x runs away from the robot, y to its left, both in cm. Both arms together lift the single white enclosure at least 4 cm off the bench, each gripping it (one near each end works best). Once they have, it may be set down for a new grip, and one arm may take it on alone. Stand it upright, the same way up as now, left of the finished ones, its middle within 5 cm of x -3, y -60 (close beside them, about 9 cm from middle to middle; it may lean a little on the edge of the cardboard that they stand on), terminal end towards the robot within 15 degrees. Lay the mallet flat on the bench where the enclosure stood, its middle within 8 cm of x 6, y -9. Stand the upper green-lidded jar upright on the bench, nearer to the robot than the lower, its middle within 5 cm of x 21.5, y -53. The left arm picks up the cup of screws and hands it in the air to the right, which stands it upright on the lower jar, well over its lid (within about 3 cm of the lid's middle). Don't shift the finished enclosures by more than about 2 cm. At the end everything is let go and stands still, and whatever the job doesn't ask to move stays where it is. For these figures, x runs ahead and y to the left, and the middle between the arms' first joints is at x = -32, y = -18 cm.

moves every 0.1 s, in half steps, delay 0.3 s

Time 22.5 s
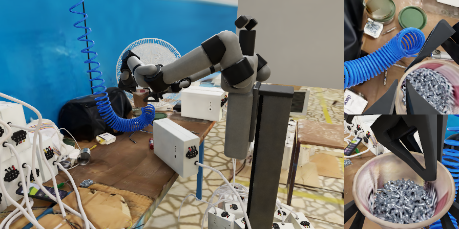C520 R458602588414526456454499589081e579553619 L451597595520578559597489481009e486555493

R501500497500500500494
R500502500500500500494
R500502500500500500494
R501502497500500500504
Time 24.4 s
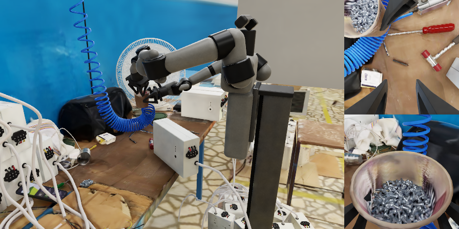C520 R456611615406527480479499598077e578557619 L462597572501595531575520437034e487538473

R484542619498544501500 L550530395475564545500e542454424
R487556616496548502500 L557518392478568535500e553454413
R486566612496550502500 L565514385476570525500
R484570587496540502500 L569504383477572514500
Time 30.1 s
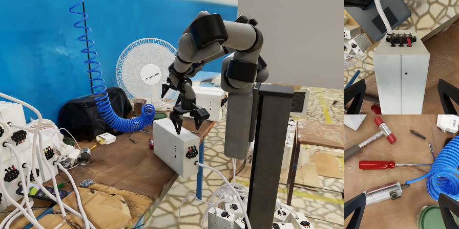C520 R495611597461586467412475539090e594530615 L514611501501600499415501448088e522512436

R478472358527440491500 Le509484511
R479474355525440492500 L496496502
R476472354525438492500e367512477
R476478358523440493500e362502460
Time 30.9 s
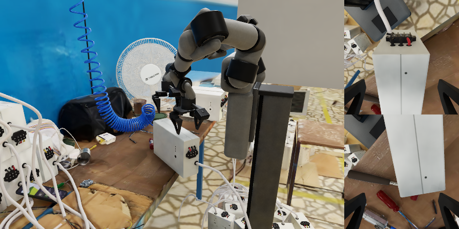C520 R494608546504599485408498460090e561539613 L514611501501600499415501448088e522510437

R487500499e495488493 Le505490507
R488488496500498506500e498484494
R490486498
R488484496500498504500
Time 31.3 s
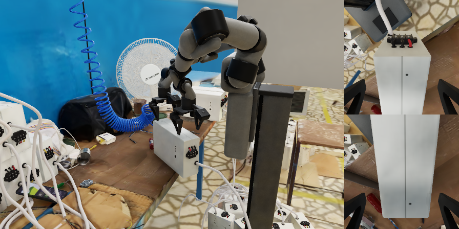C520 R493613538507599490413501450090e550541608 L515611500502600499415501448088e523509438

R488484496498498505500
R488488498
R496494500
hold
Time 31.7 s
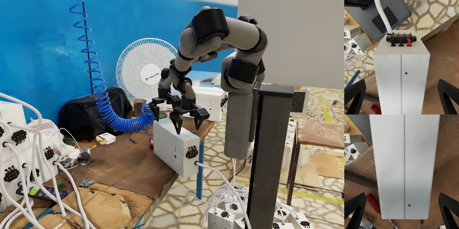C520 R492612538506599491414501449090e549541608 L514611501501600499415501448088e523509438

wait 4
R501522497 L501522497
R503544497 L503544497
R507564497 L506560493
R510570494 L508564492
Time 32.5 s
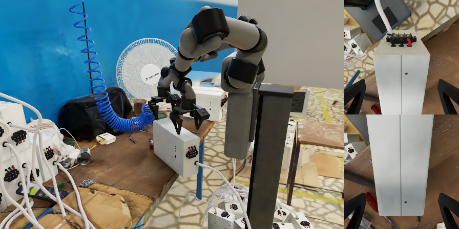C520 R492611537505599490414499449090e549541607 L514611501501600500415501448088e522509438

R507558495 L506554493
R505548496 L503546497e470534500
R501528497 L499526498e481526495
R504514498 L501512497
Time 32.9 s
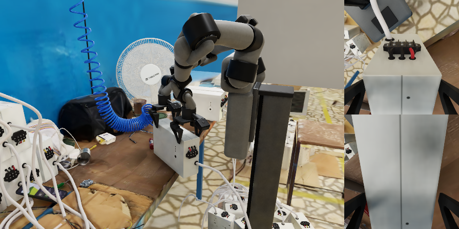C520 R492622537505599490414499449090e548544607 L515622500502600500415502447088e517513440

R502506499
R502506499 L495500498
R502506499 L495500498
R502506499 L497500497
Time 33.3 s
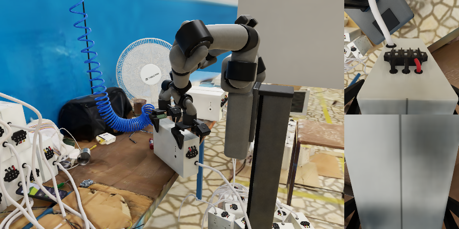C520 R492626537505599490414499449090e547547606 L516626500503600500415502448088e513516441

R502504499
hold
hold
hold
hold
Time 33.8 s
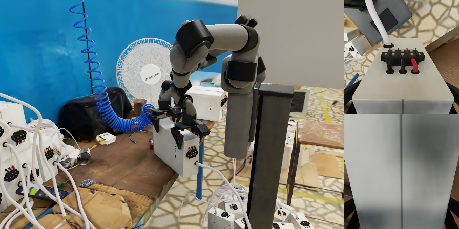C520 R493626537505599490414499449090e547547606 L515626499502600499415501448088e513516440

R500500500500498500460 L502500499500500500460
R502500499500498500460 L502500499500500500460
R500500500500500500460 L500500500500500500460
R500500500500500500460 L500500500502500499460
R500500500500500500460 L500500500502500499460
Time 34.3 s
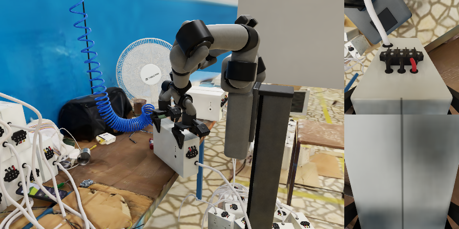C520 R493626537505599490414499449077e547547606 L515626499501600499415501448077e513516440

hold
hold
R500478500 L500478500
R500456500 L500456500
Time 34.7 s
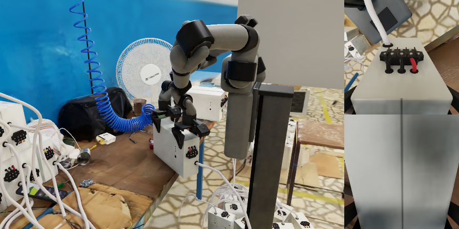C520 R493626537505599490414499449077e547547606 L515626499501600500415501448077e514516440

R498438501 L501436502
R493424505 L493428509
R493430505 L491434510
R497438503 L497440508
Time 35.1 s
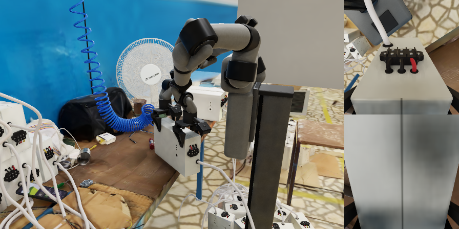C520 R494623535507599489414500449077e547546607 L516622498503600499415501448077e516515438

R499462503 L499462507
R497478503 L497482508
R499490503 L498492510
R499490503 L497492508
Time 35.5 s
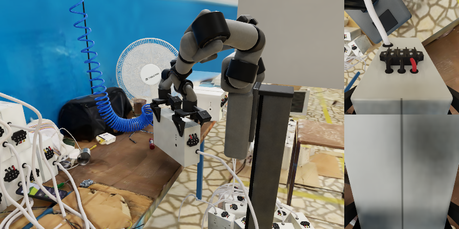C520 R493613536506599489414500449077e549541607 L516612498502600499415501448077e523511436

R499490503 L499492507
R499490503 L497492508
R498490501 L497492508
R498494501 L498494505
L502496504
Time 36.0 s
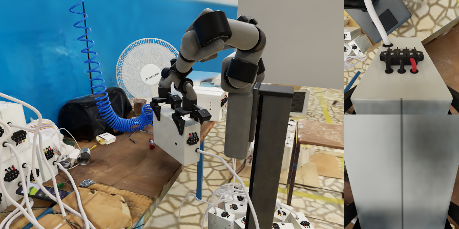C520 R493612536506599490414500449077e549540607 L515611499502600499415501448077e524510435

L501498502
hold
hold
hold
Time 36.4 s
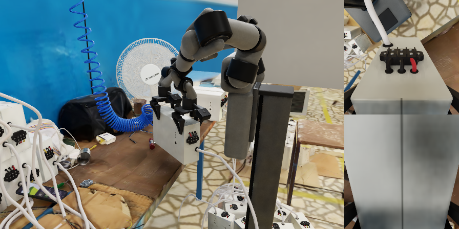C520 R493611537506599490414500449077e549540607 L515610499501600500415501448077e524510435

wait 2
R490516491 L490516496
R479532485 L478532489
R470546480 L473546481
R469552478 L471552477
R481552484 L482552483
R487548490 L491550489
R495540498 L498542494
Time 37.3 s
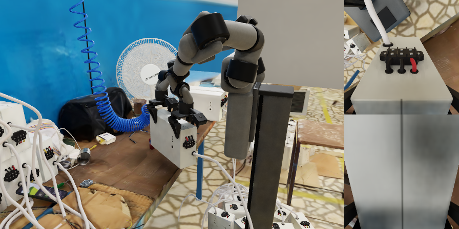C520 R489616535506599490414500449077e545543605 L511615497501600501415501448077e522512436

R499534498 L500534496
R498528501 L499528498
R497526499 L501526497
R498518501 L498520496
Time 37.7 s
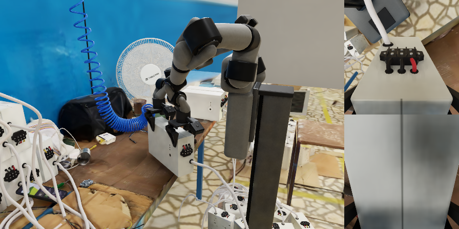C520 R487624533506599490414500449077e542548603 L509623496502600500415502448077e517515437

R497510499 L498512496
R497508499 L498508496
R498508501 L500508496
R498508501 L500508496
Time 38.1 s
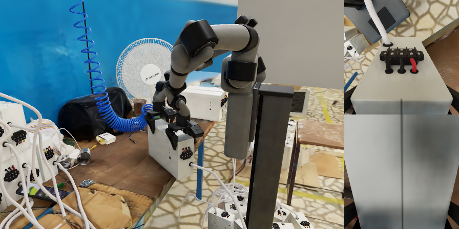C520 R487626533506599490414500449077e542549603 L509626496502600501415502448077e516516438

R498508501 L498508496
R497506499 L500508496
R499504498 L502506495
R501504497 L502504495
L500502496
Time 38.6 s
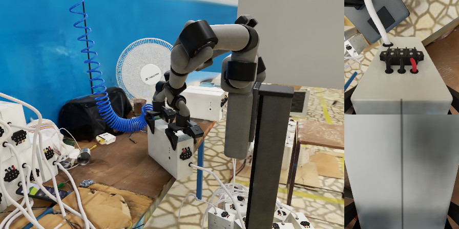C520 R486626533505599490414500449077e542550603 L509626496501600501415501448077e515516438

L501502497
R501502497500500500514 L500498496497500499514
R501502497500500500514 L501494497497500499513
R501502497500500500513 L501482497499500498513
